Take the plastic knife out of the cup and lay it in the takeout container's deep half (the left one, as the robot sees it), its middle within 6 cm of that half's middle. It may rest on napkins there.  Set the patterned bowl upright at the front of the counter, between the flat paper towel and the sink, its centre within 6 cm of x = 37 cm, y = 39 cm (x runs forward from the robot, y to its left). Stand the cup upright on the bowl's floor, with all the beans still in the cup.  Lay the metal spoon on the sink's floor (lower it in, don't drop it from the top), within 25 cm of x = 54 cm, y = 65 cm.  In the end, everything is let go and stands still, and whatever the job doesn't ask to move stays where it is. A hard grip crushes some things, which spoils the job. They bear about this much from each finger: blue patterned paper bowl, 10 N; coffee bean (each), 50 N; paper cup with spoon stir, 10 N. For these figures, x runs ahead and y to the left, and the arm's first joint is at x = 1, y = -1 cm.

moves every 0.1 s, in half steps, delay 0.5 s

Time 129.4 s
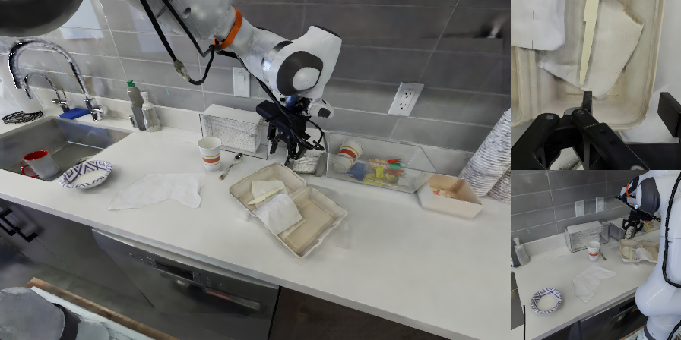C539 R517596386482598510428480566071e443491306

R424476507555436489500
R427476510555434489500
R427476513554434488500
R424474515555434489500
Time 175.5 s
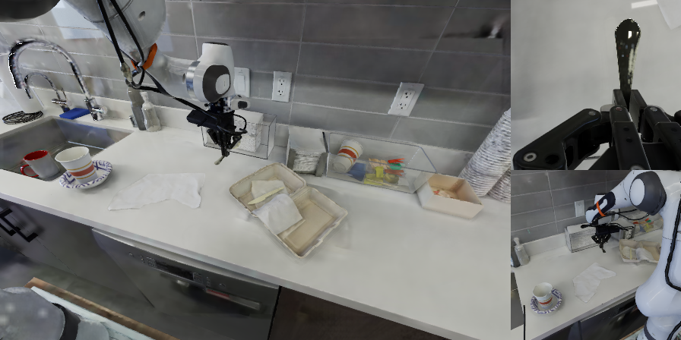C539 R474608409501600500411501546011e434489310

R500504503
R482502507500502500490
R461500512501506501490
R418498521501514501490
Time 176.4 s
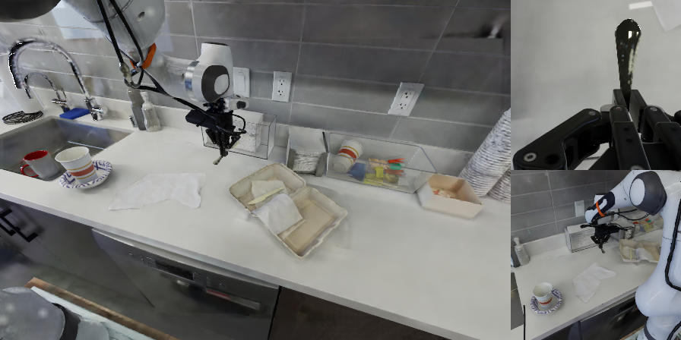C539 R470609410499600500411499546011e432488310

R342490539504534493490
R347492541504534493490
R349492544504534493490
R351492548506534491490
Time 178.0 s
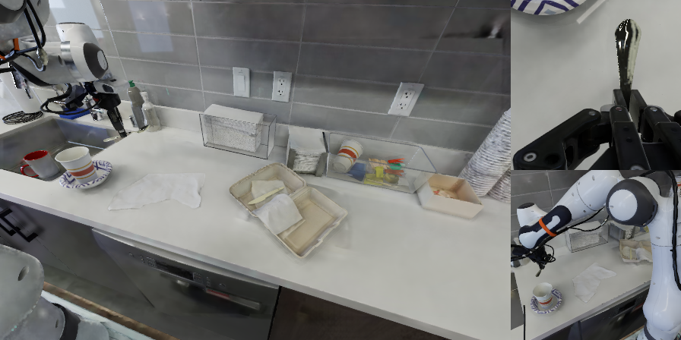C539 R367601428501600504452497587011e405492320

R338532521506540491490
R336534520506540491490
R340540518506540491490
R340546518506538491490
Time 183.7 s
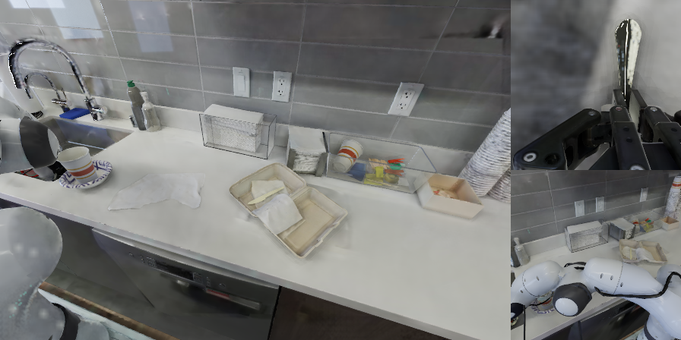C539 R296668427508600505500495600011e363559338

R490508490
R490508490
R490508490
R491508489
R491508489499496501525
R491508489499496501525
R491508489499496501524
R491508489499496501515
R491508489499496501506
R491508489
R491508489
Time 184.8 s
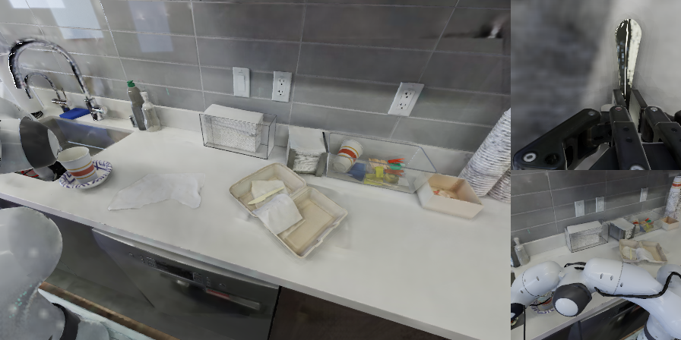C539 R296668428508600506499494600016e363559338

R491508489
R493506487
R493506487
R493506487
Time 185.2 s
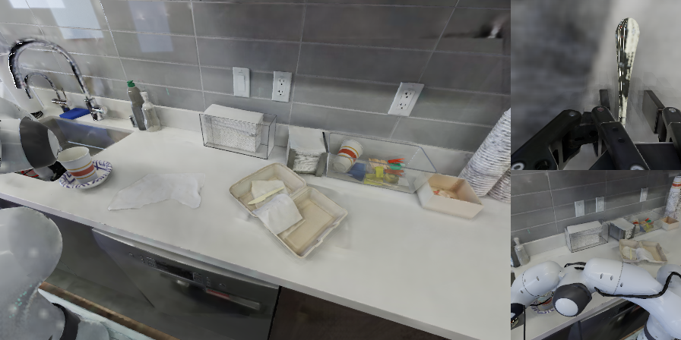C539 R296668428508600506499494600036e363559338

R493506487
R493490487
R493472487
R493444487
R493414487
R494378486
R501350482
R514336483493500499500
R528332483493502499500
R534336482491504497500
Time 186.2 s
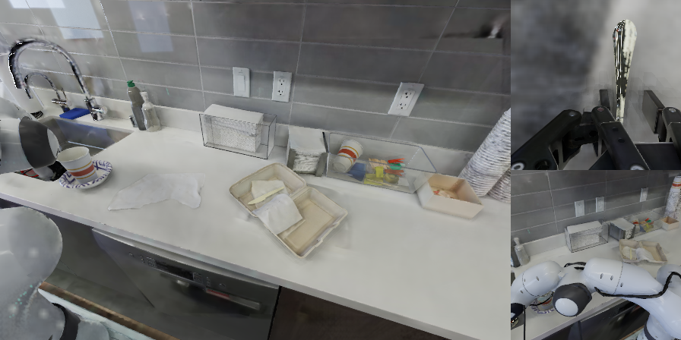C539 R295665429507599507499493600036e363556338

R534342480490504499500
R532350478490504502500
R531358480489504503500
R531386480489502503500
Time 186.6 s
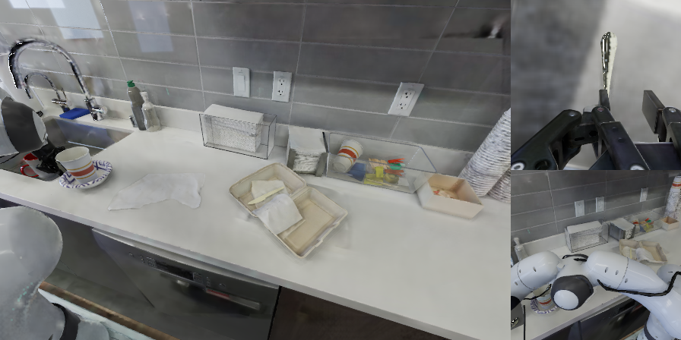C539 R290645429507599509496491600036e363545337

R529410481489502503500
R527446481489502503500
R524470484489500503500
R522486485490500504500
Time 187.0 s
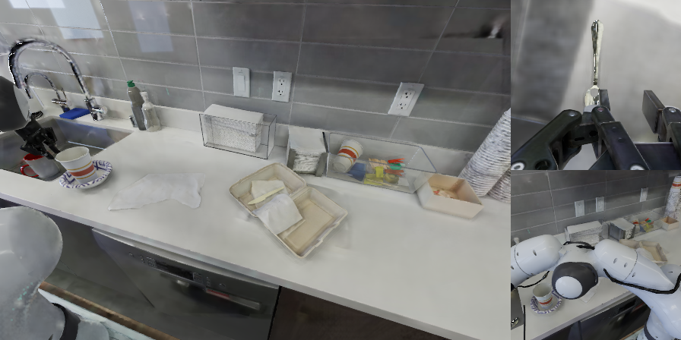C539 R291623429508599510497490599036e364533335

R524488487490500504500
R522488488490500504500
R521484490492500506500
R520482491492500506500
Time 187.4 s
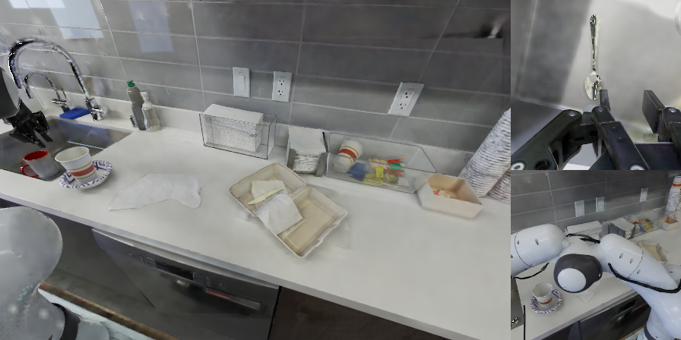C539 R292613428509599509498491600036e365528334

R520482491492502506500
R520482491492502506500
R518482490492502506500
R518482490493502504500
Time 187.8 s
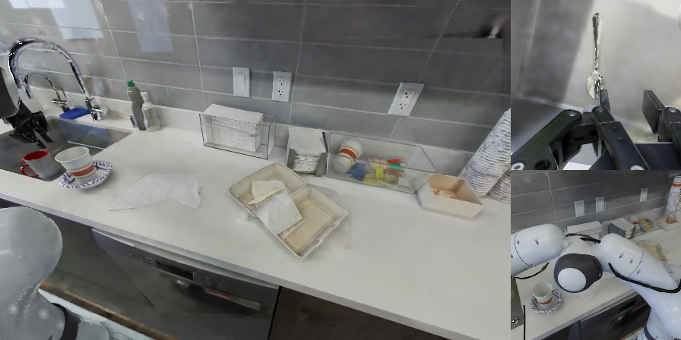C539 R292614427509599509497492600036e366528333

R518482490493500504500
R518482490493500504500
R518482490493500504500
R520482491493502504500
R520480491493502504500
R518482493493500504500
R515486490493500504500
R514490488493500504500
R513492490493500504500
R513492490494500503500
R513492493494500503500
R513492493494500503500
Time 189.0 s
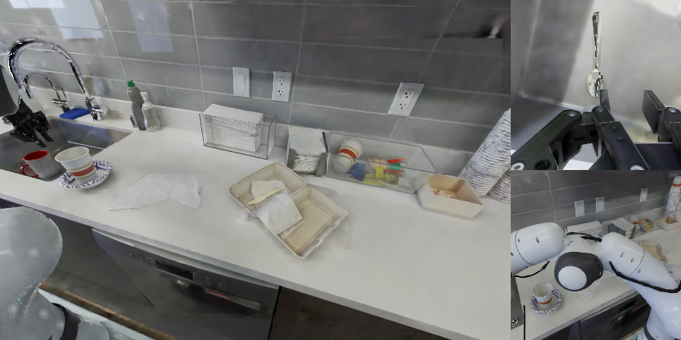C539 R293613428509599508498492600036e366527333

R513490493494500503500
R513490493494500503500
R513490493494500503500
R513490493494500503500
R513490493494500503500
R513492493494500503500
R511494494
R507496496
R503500494
R500502494
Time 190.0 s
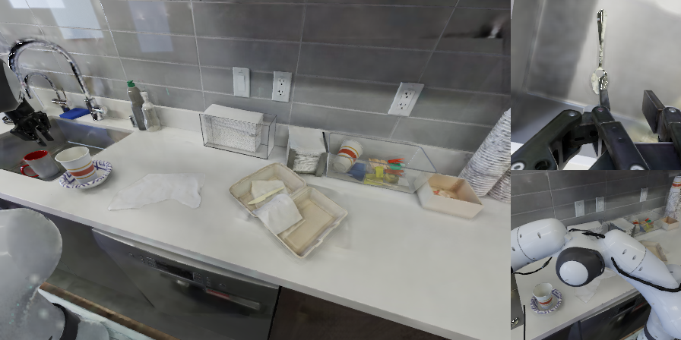C539 R295612427507600506498494600036e368525334

done
